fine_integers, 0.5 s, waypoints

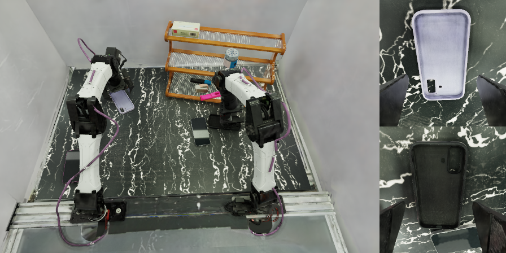R 378 -226 53, -6 -34 -94, -99 14 1, 91. L 527 276 56, 31 18 -93, 49 -87 -1, 91. Camera -174 -20 898, 52 -3 -86, -4 -100 1
37799,-22645,5256,18700,-21469,3252,9080,52659,27591,5565,-28939,-7606,-5296,9140

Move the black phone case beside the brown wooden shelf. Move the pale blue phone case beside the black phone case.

37903,-22739,1844,18701,-21471,3254,9080,52923,27907,1937,-28813,-7744,-5447,9140
